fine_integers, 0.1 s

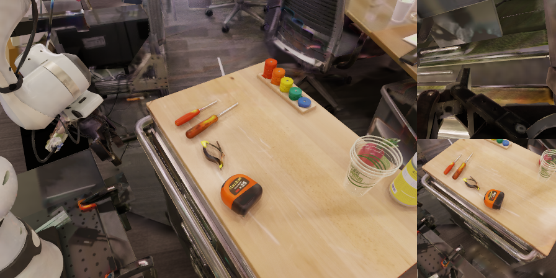R 263 240 -73, 32 -35 -88, 31 92 -25, 87. Camera 234 -357 595, 31 59 -74, 89 -46 0
26271,23952,-7289,3626,27007,-4408,8687

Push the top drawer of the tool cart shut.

done
